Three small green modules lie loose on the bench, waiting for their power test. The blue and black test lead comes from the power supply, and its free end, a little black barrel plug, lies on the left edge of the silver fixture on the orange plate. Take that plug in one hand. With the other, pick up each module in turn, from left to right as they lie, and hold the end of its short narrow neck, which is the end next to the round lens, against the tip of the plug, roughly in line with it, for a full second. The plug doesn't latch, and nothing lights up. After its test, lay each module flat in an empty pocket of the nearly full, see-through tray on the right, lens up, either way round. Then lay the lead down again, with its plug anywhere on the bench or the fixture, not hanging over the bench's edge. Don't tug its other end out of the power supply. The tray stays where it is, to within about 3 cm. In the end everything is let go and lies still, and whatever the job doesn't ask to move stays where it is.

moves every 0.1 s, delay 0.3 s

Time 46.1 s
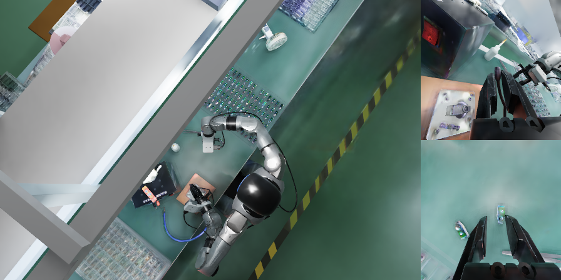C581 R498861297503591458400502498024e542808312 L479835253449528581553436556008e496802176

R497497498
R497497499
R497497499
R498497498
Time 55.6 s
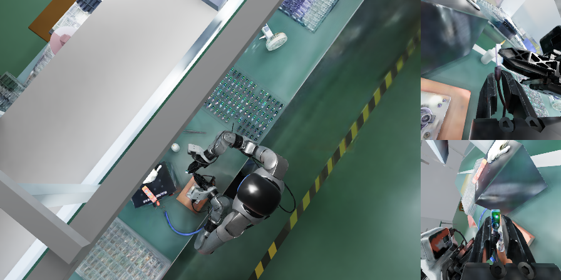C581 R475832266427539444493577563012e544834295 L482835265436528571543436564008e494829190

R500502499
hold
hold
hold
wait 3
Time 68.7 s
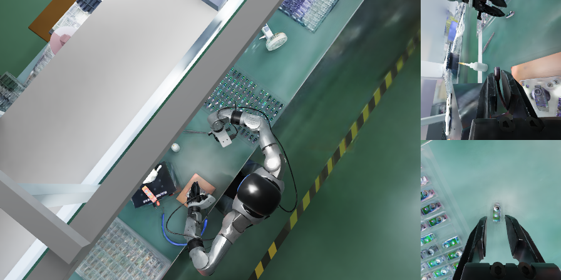C581 R514861306520592468413502451024e546807314 L484839255501543590549578462008e495789180

R499499498
R499499498
R499499499
hold
hold
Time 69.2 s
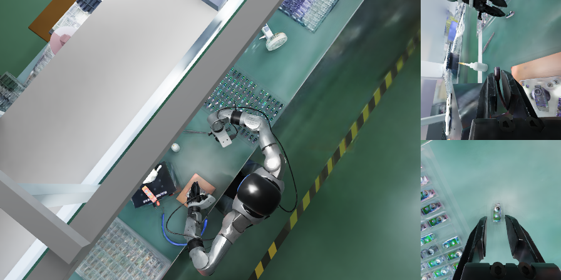C581 R514861306520593468413502451024e546807314 L484839255501543590549578462008e495789180

hold
hold
R500504499499502500500
R500507499499503500500
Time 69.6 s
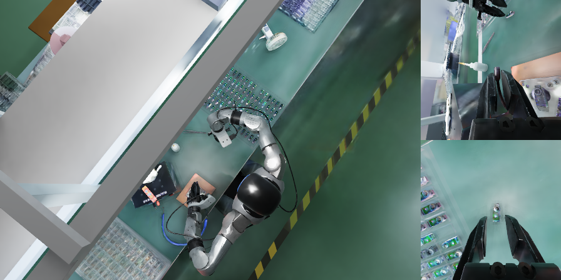C581 R514861305520592467413501451024e546807314 L484839255501543590549578462008e495789180

R500509499500504500500
R501506501
R502507502e497494500
R502508502e496494499
R503508502
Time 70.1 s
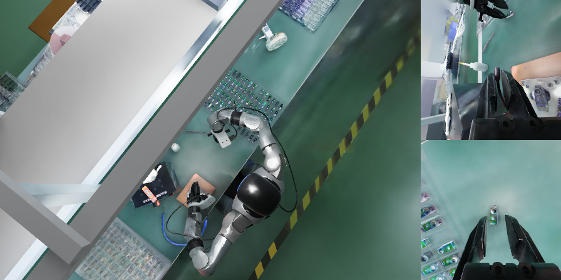C581 R513863304518592466411500454024e545807314 L484839255501543590549578462008e495789180

R503509502500502499500
R501505501
R502504501
R502503502
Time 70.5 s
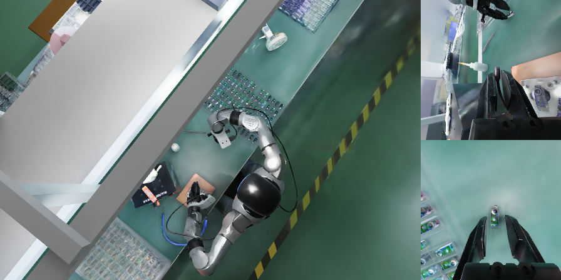C581 R513864304518592466411500454024e545806314 L484839255501543590549578462008e495789180

R502502502
R503502503
R503502502
R502502502
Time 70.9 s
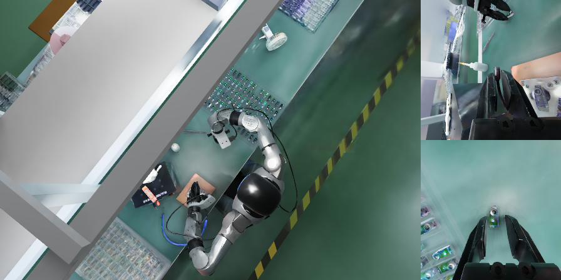C581 R513865304518592466411500454024e545806314 L484839255501543590549578462008e495789180

R502501502
hold
hold
hold
hold
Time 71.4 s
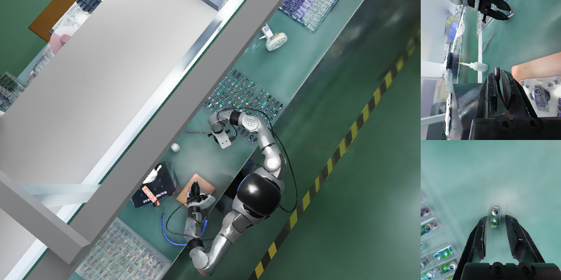C581 R514865305518592466411501455024e545807314 L484839255501543590549578462008e495789180

R500500500500500500476
R500500500500500500475
R500500500500500500489
R500500500500500500489
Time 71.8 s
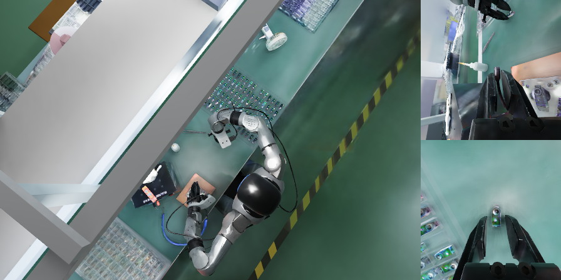C581 R514865305518592466411501455012e545806314 L484839255501543590549578462008e495789180

R500500500500500500489
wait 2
R498490501500504500490
R496481502500508500490
R491476492499513500490
R487477481498516501490
R485480470498519501490
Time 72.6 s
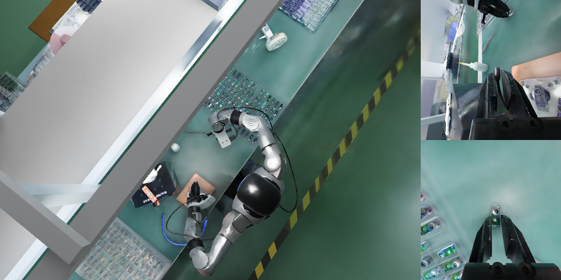C581 R514863306517593467409502459012e546805315 L484839255501543590549578462008e495789180

R483483464498522501490
R483484461498523500490
R484485461498523500490
R484485462498524500490
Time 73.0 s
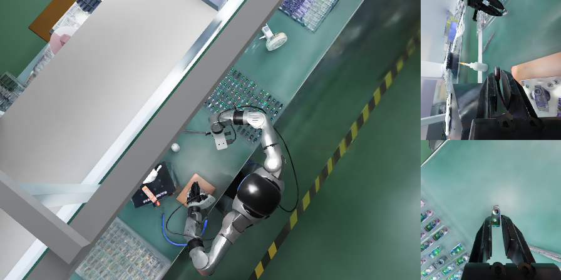C581 R509856299509593464402502480012e549799316 L484839255501543590549578462008e495789180

R484485462499524500490
R484484462499524500490
R485484462499523500490
R485483464499524500490
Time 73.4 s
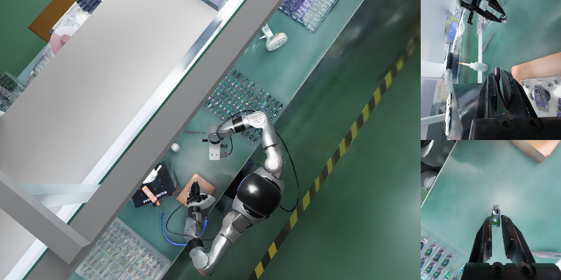C581 R504852287499593463400502508012e547795316 L484839255501543590549578462008e495789180

R485483465499523500490
R491488477499515500490
R492488481499513500490
R489487481499513501490
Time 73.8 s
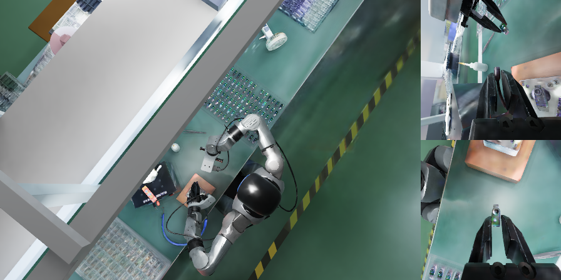C581 R498847274489593465406502535012e540793312 L484839255501543590549578462008e495789180

R489486478499513501490
R491488488499510501490
R490483486499511501490
R486478481499514501490
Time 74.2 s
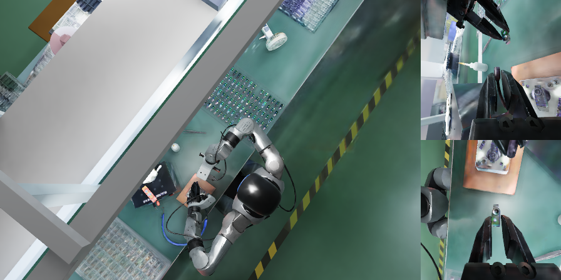C581 R495844267484593468414502550012e533794307 L484839255501543590549578462008e495789180

R490482483498510500490e486493485
R496489494498506500490e496491495
R498495499
R500498496
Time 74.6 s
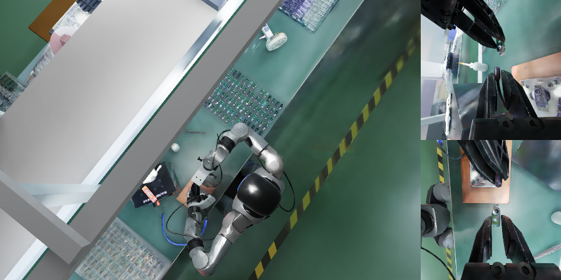C581 R492839262479593471421501561012e529794303 L484839255501543590549578462008e495789180

R499497497
R499497497
R499498498
R499498498
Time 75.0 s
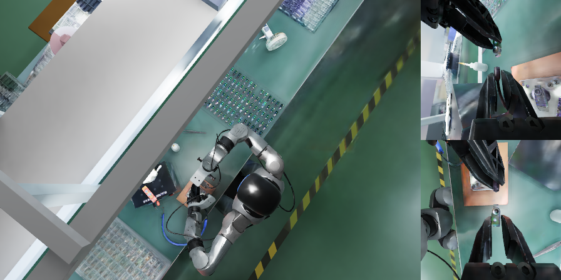C581 R492839262479593471421501562012e528793303 L484839255501543590549578462008e495789180

R499498498
hold
hold
hold
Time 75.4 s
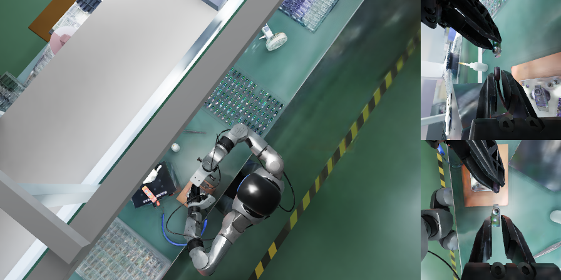C581 R492838262478593470421501562012e528793303 L484839255501543590549578462008e495789180

hold
R497500498
R496501496
R494501495
R495502498e499489497
R494502499e499486497
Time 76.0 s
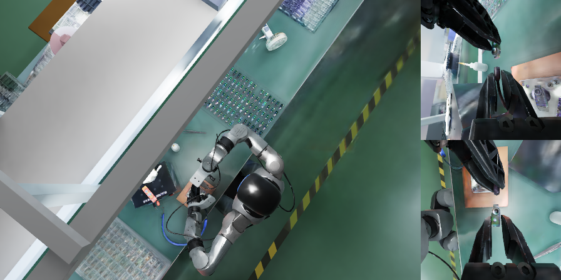C581 R491838260479593469421502561012e527792302 L484839255501543590549578462008e495789180

R497503497
R497504495
R498503497
R499502499
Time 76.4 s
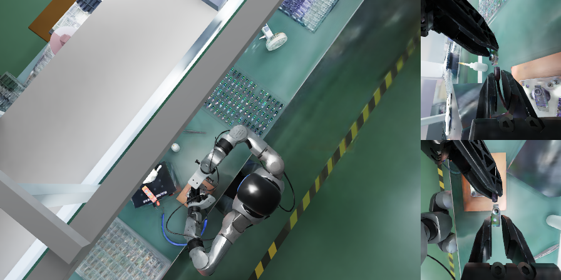C581 R489838259477593470421500561012e527789300 L484839255501543590549578462008e495789180

L502499500
L502499500
L502499500
L502499501
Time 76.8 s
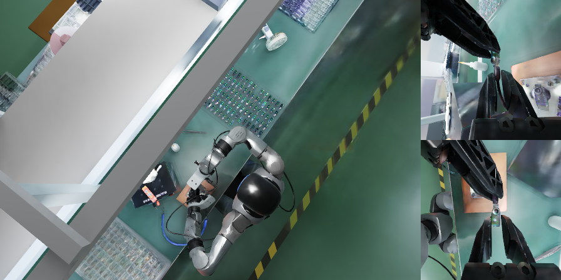C581 R489838259478593470421501562012e526789300 L484839255500543590549578462008e495789180

hold
hold
hold
hold
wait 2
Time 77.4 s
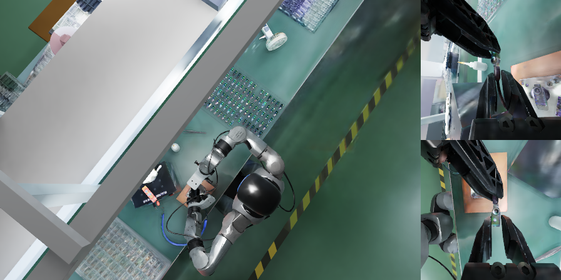C581 R489838259478593470421502562012e527789301 L484839255500543590550578462008e495789180

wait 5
R505501507
R511502515
R518505526
R522506532 L494503498
R517504523 L493503497498498502493
R517505522502497500490 L488504487495499499493
R520507527e526497517 L484505477493499497493
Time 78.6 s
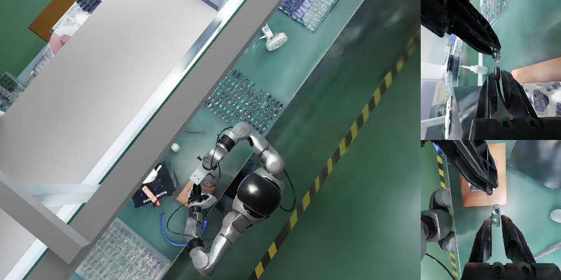C581 R494840267477592469422502563012e533790307 L485838256502542591550578463008e495788180

R520508532e530497518 L482504473493498495493
R522509529 L483505471493498494493
R522510531 L481505470493498493493
R521509531 L481505471493498494493
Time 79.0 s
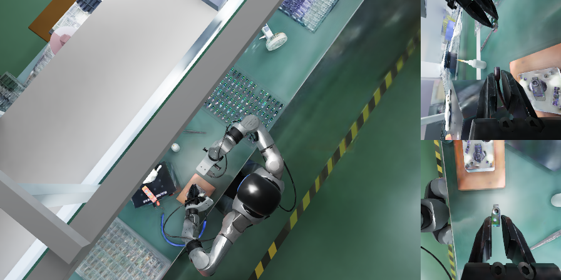C581 R499842276477592469422501562012e542790313 L481839250502547588551576458008e496787180

R521509530 L479506474493498494493
R522510532 L478508476492498493493
R520509531 L477507478493498494493
R520509530 L473507481493498494493
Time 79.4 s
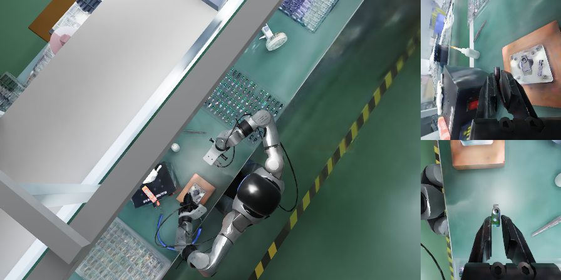C581 R506845286477592469421501562012e553790317 L475841241505554584556568452008e496788180

R521509532 L470509484492498494493
R520509531 L469507486493497496493
R519509532501499499490 L469507486493496496493
R520509534 L470509487493496495493
